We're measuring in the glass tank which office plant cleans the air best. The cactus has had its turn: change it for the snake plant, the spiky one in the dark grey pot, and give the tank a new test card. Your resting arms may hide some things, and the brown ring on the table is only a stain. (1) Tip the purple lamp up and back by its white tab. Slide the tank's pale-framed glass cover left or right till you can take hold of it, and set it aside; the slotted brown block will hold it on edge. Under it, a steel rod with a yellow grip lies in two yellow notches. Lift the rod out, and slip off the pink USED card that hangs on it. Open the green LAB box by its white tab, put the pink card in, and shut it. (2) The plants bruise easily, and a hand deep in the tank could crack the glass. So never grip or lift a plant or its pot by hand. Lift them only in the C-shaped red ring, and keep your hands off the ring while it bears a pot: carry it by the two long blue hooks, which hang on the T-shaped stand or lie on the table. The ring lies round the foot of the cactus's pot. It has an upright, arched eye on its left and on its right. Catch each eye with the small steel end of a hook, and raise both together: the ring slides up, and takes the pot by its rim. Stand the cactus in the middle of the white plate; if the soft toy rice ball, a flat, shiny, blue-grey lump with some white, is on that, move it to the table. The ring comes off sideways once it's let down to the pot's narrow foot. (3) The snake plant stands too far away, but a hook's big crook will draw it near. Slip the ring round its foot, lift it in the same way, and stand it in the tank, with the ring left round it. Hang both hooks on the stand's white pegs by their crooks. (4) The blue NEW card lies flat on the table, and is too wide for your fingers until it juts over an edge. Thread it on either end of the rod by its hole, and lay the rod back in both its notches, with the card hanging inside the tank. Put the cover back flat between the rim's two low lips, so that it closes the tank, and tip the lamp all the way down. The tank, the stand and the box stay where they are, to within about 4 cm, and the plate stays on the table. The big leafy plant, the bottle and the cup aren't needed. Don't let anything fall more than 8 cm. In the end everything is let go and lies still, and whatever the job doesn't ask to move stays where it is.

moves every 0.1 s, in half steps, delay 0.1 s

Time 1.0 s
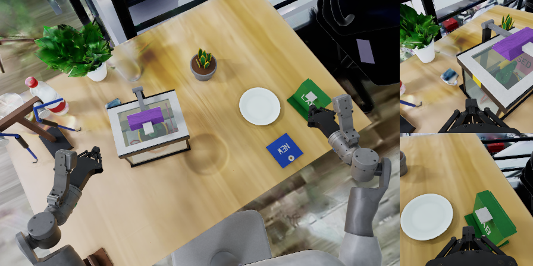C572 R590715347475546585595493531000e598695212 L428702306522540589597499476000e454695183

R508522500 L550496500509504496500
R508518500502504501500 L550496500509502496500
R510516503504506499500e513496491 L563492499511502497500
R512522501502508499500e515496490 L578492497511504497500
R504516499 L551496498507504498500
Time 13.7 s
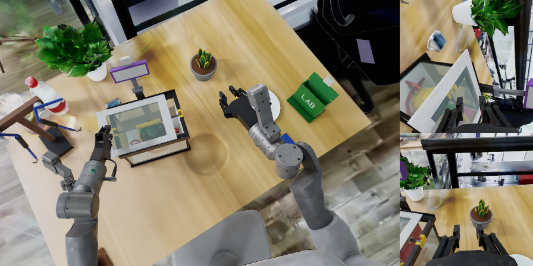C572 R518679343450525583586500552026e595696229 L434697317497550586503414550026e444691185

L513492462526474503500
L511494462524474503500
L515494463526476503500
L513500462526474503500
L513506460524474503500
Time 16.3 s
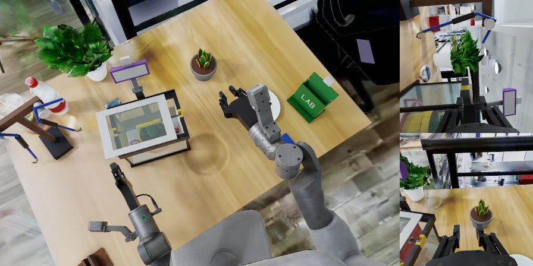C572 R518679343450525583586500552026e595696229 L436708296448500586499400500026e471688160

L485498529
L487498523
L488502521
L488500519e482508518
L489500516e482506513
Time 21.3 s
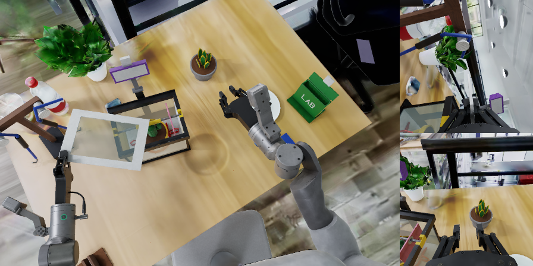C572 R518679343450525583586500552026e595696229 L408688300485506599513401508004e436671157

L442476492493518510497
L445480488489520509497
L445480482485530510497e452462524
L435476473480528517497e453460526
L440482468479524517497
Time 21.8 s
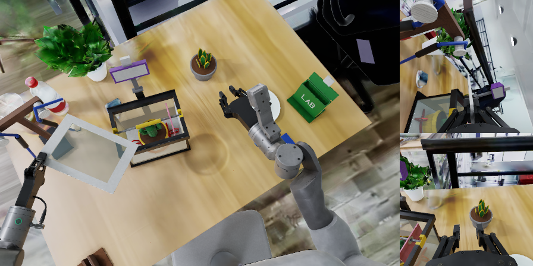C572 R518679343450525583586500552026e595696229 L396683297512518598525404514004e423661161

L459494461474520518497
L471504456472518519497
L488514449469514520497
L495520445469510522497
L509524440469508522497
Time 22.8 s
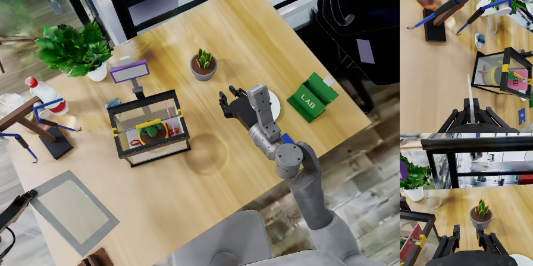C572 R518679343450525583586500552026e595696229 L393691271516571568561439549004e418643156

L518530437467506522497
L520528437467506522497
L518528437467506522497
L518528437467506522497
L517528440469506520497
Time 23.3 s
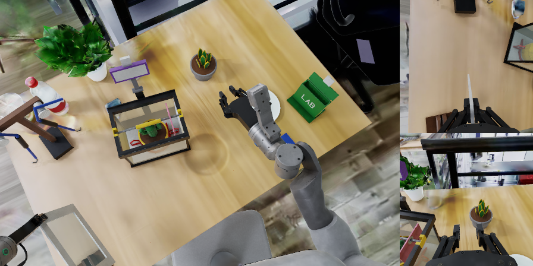C572 R518679343450525583586500552026e595696229 L398698255503590543574469560004e420636153

L514524450474506518497
L510518459480504513497e502506499
L502518470485502508497e505520497
L499516481493500504497
L497516482
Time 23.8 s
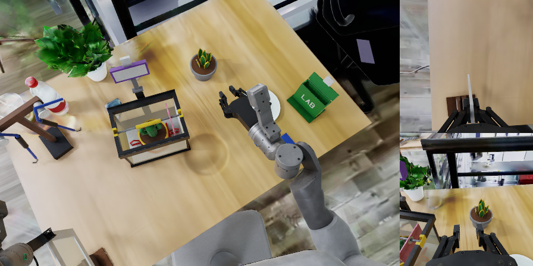C572 R518679343450525583586500552026e595696229 L401704244493596526579489561005e420635152

L494514484497500503497
L496510486495500503497
L497508489
L496510486e505510497
L496512486495500503497
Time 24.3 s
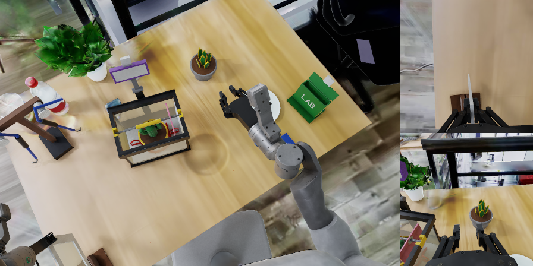C572 R518679343450525583586500552026e595696229 L400707242491597523579492561004e421635151

L497510489
L497504495
L497502495
L497500497
L497500497
L497500497
L497500497
L497500497
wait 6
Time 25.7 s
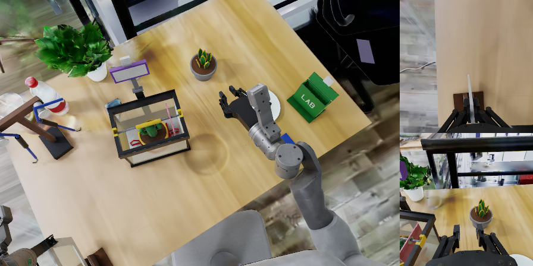C572 R518679343450525583586500552026e595696229 L400708240490597521579495561004e422637151

L499516502
L499530504502500501497
L503536505
L503532503
L503526503
L503514503
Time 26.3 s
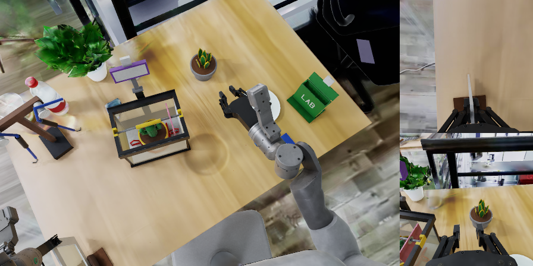C572 R518679343450525583586500552026e595696229 L399715240490597522579495561004e422639151

L501510502e504514499
L501512504e504514499
L501514502
L501512502
L501512502
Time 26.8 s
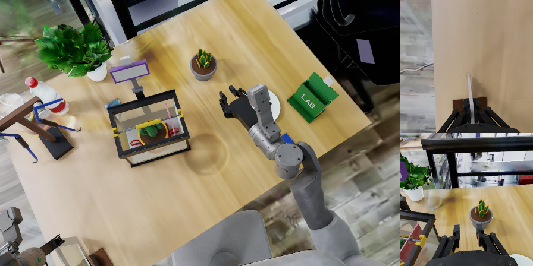C572 R518679343450525583586500552026e595696229 L399718240490597522579495561004e422641151

L501512502
L501508502
L499504502
L499500504
hold
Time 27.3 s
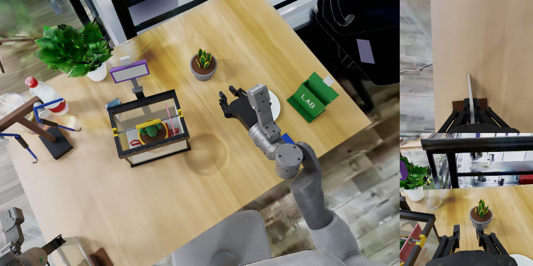C572 R518679343450525583586500552026e595696229 L399720240490597522579494561004e422641151

hold
L501500502502500501523
L501500502502500501523
L501502502500500500517
hold
hold
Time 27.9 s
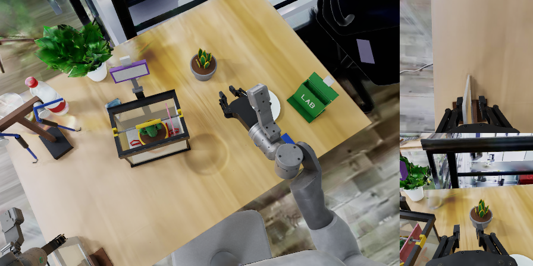C572 R518679343450525583586500552026e595696229 L399720240490597522579494561025e423641151

hold
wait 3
L504468493
L506438487
L505426483
L503426482
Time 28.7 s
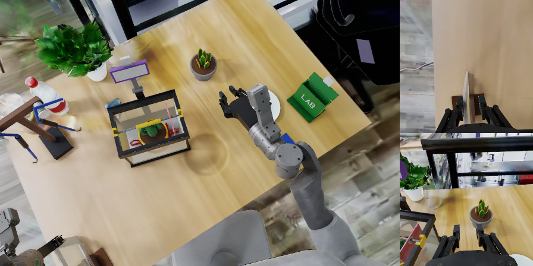C572 R518679343450525583586500552026e595696229 L401712239491597522579494561025e424640150

L512454516510506503500
L519484551520510504500
L532496570525510499500
L521498543515506498500e499508504
L521498541515506498500e497502503
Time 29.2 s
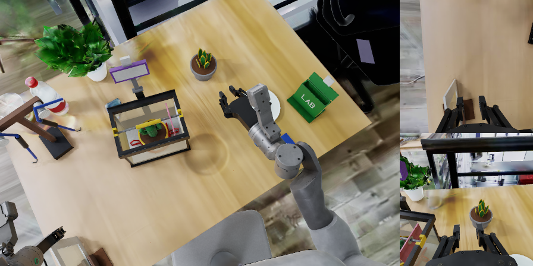C572 R518679343450525583586500552026e595696229 L405705247491593534582487556025e425642148

L524498555518510501500
L533496568523512500500
L521496543515508500500
L523498542515508498500
L527496560521510500500e488496511
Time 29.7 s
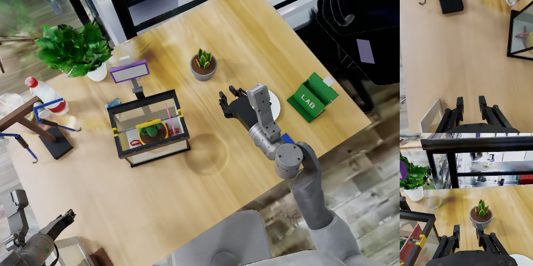C572 R518679343450525583586500552026e595696229 L409704258493588547585480548025e424645150

L532496570523510498500e484494514
L521502535513508499500
L521502537513508499500
L525498557520508502500
L533496568523510500500
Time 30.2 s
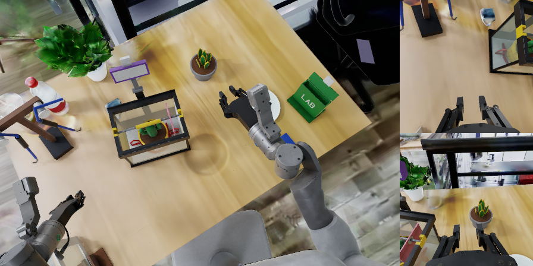C572 R518679343450525583586500552026e595696229 L415703274497577563589473537025e422645153

L522500540513508499500
L518500540513508499500
L523498557521510500500
L531498565523512500500
L519502537513506499500
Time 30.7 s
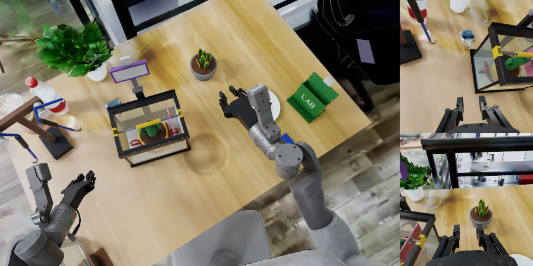C572 R518679343450525583586500552026e595696229 L421702288503565576591467525025e417645159

L520500539512508501500
L525496557520514504500
L530498561520516504500
L530500556519518507500e470486554
L535498560521522512500e467474565
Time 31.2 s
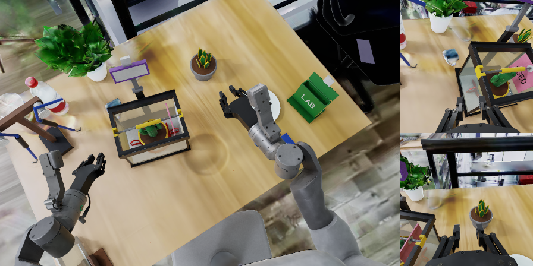C572 R518679343450525583586500552026e595696229 L427701301510552585594467510025e411642169

L525498543514516508500
L524500534511520513500
L527498537513526518500
L528500527509530526500
L523504513504530530500
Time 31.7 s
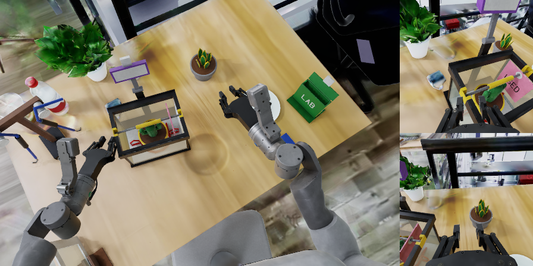C572 R518679343450525583586500552026e595696229 L434699313521541589597479487025e403629187

L522504504502530528500
L520502502501528527500
L518500501501528527500
L518498501502528528500
L516498501502526530500
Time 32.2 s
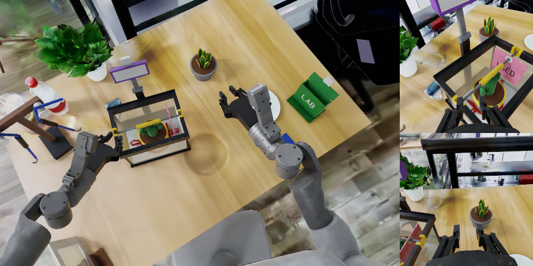C572 R518679343450525583586500552026e595696229 L440699314532545583592504462025e403617198

L518498501502528530500
L520496502502528528500
L518498501502528528500e503490511
L518496501502528528500e500496506
L516496502501526527500
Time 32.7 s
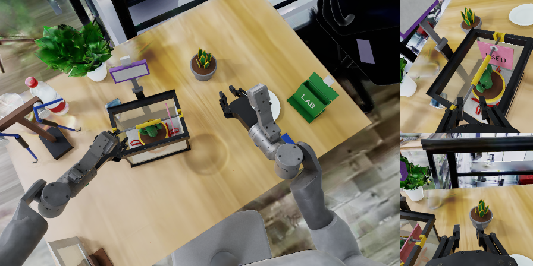C572 R518679343450525583586500552026e595696229 L444699315539553575576528441025e404612204

L518498501501526527500
L518496503502528528500e503494511
L518496503502528528500e500502506
L518496503503526526500
L518498501502526528500
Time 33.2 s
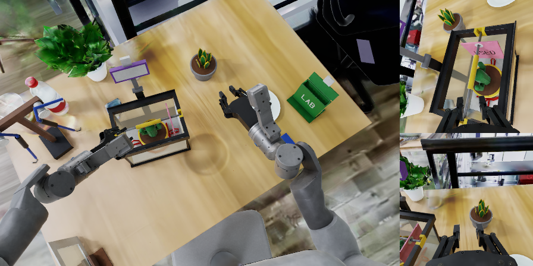C572 R518679343450525583586500552026e595696229 L448698315542562566550545426025e405609207

L518498501502526530500e502496513
L520506510501518519500e499512516
L521516514501508504500
L513524512
L512518510499504504500
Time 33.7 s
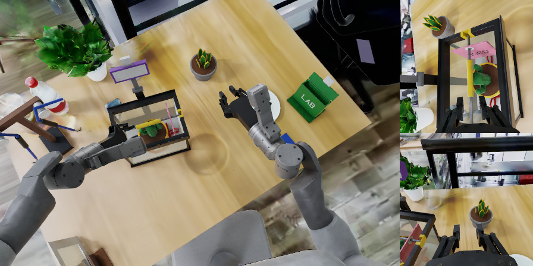C572 R518679343450525583586500552026e595696229 L452699317541568561531553421025e406608212

L510514509e494526507
L508512509e492534500
L505512505
L505512504499502502500
L507512506
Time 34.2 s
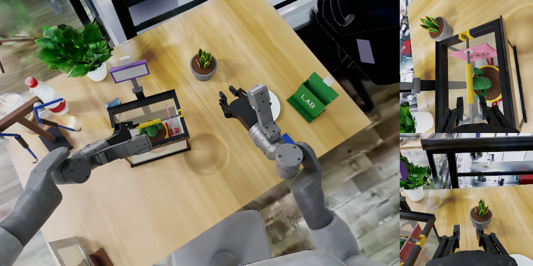C572 R518679343450525583586500552026e595696229 L455702320541568560528553420025e405612215

L507510506e496522501
L504506501e493522494
L498504499
hold
hold
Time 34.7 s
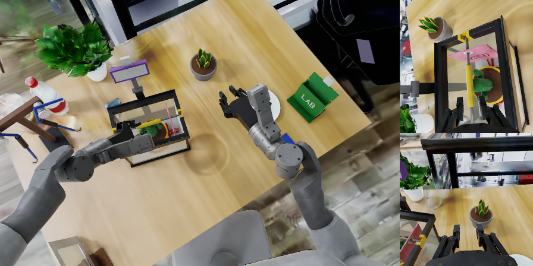C572 R518679343450525583586500552026e595696229 L455703321541568560527554420025e405614216

L501502498
L501502498
L499502498
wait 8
L509514511
L517524521498502499500
L518526524
L513520520e504520524
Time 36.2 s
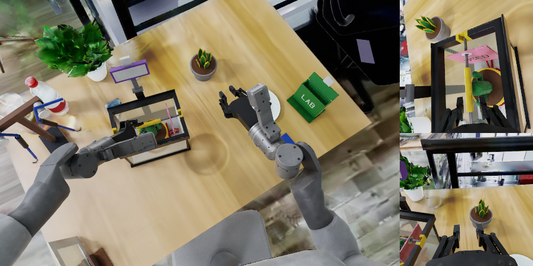C572 R518679343450525583586500552026e595696229 L457706323542569559527553419025e406615220

L510516515e500524515
L509514513
L507512510
L507510510
L505508510
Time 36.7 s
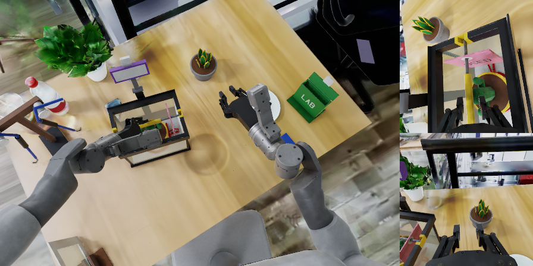C572 R518679343450525583586500552026e595696229 L460710326542569559526553419025e407618225

L505508510
L507506510
L506504508
L503500505e500510500
L501498504e499510498
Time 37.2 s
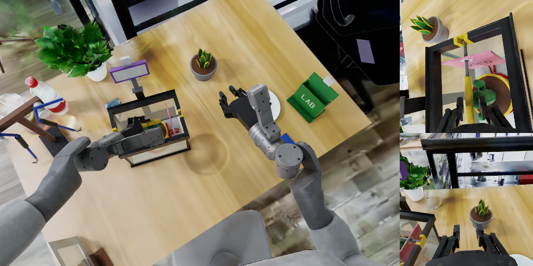C572 R518679343450525583586500552026e595696229 L461712328542569559526553419025e408618227

hold
hold
hold
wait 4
L500500500500500500475
L500500500500500500475
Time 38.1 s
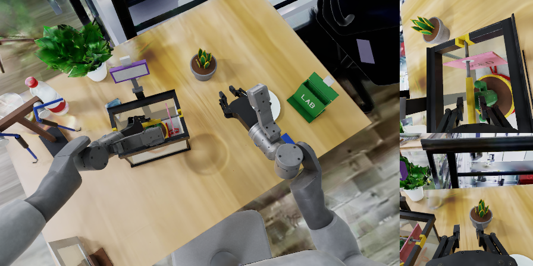C572 R518679343450525583586500552026e595696229 L461712328542569559527553419020e408619227

L500500500500500500486
L501500498500500500489
L501500498500500500489
L502500501500500500489
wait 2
R484500489500496500500 L502470499
R470498481500492500500 L502440499
R476498483500494500500 L501448502
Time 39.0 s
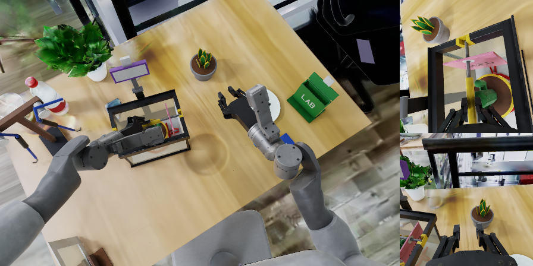C572 R516679342449526582585500553026e595696229 L460709327541570558526552419012e407619226

R476496483500494500500 L500444506
R469496479500492500500 L501434502
R475496485500494500500 L502442507
R475494485502492501500 L503442505e493502479
R469494479502492501500e507498510 L502432501e493502475
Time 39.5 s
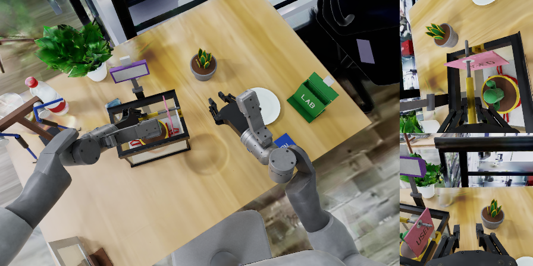C572 R510679338444526579582501558026e594696230 L460696328541570558526552419012e406615221

R478496483500494500500 L505444505
R476496483500492500500 L504460501501494498490
R469496479500492500500 L504466495497486497490
R465496477500490500500 L505468495497482497490
R470494481500492500500 L506476493497480497490
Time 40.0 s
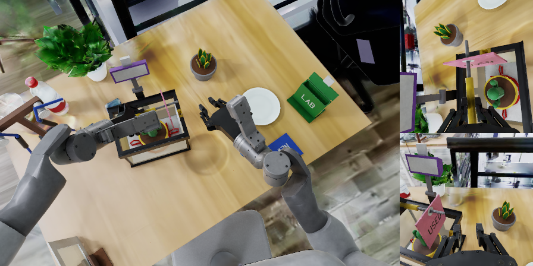C572 R503678333439526575578501563026e595696231 L460686327538571560533550420012e405615217

R475496485501494498500 L507482491497480495490e495514490
R474498482500494500500 L508484494497480495490e496516493
R474496482502492501500 L509488492495480495490
R474498482502492501500 L507488490497482497490
R475500485500494500500 L507488491497482497490
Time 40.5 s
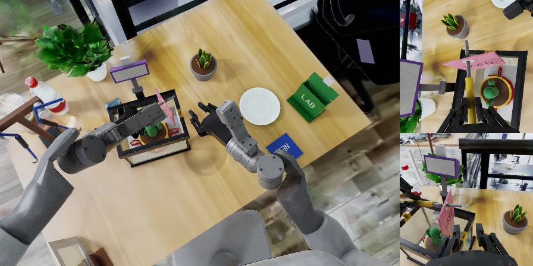C572 R496677328434525571574501568026e593696233 L461683325528573563549545426012e405616215

R475500485500494500500 L507488491497480497490
R475498485500494500500e504496516 L506488493497482497490
R479498486501494498500e505496518 L509490492497486497490
R484500489 L507490496499490498490
R491502495 L507494498
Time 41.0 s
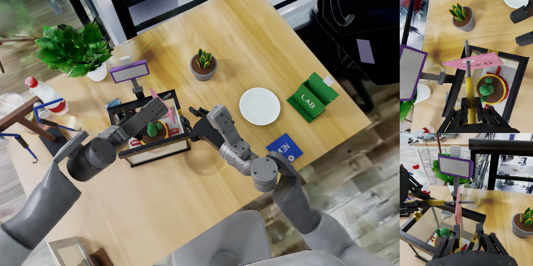C572 R491676325431525568570500571026e593695235 L461681322520574564562541433012e405616216

R493502496500498500500 L505496497498494499490
R491500495500496500500 L503496497498492499490
R488500492 L507492498498492499490
R488500492500496500500 L505494497499492498490
R490500493 L507494498501494498490
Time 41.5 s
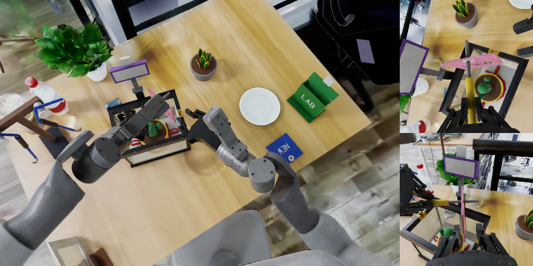C572 R488676323429525566568500573026e593695236 L461680322516576564568539437012e405616217

R495500496 L505496497
Re505498510 L504498499
Re505498510
hold
L504498501
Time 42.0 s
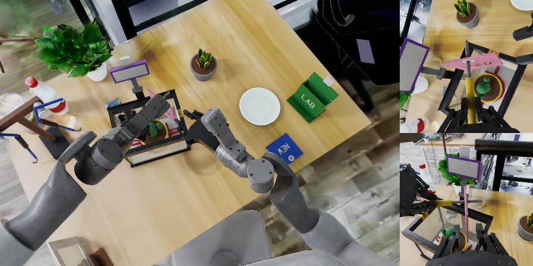C572 R487676323429525566568500573026e593695237 L462680321515576564569538439012e405616217

L504498501
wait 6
R488506513498498499500
R477510523
R474508524499498502500
R480504517
R486504513
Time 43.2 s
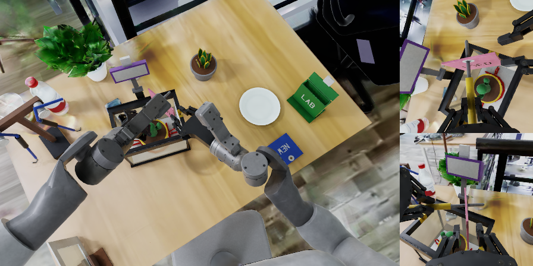C572 R484678327428526565567501574026e591695240 L462680321515575564569539439012e405616217

R485502510
R485502508
R488502507
R488502507e501494519
R488502507e502494521
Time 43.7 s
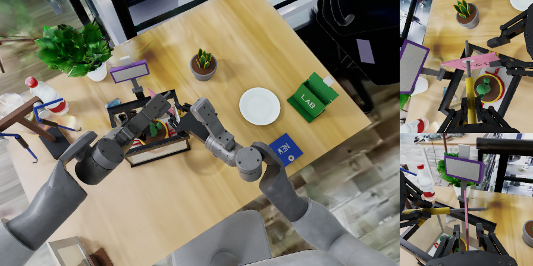C572 R481679329428525564567502574026e589694242 L462680321515575564569539439012e405616217

R491502508
R495502505
hold
hold
hold
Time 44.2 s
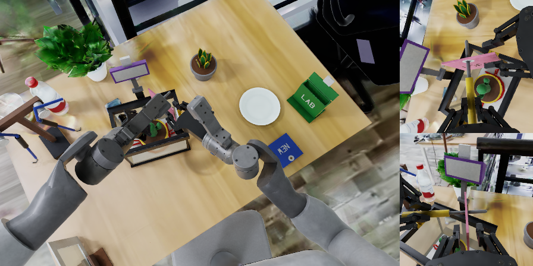C572 R479680330428525564567501574026e589693245 L462680321515575564569539439012e405616217

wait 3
R500498500498500501474
R500498500498500501474
R502500501500500500486
hold
hold
